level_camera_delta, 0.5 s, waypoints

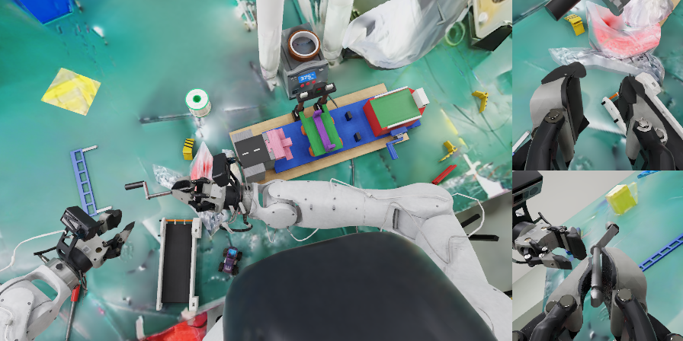R -184 801 134, -97 -21 10, -3 53 85, 7. L -301 824 66, 54 48 69, 81 -7 -58, 26. Camera 1044, 0 98 22, 100 0 0

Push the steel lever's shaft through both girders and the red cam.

R504509492497517519493 L500500500500500500501
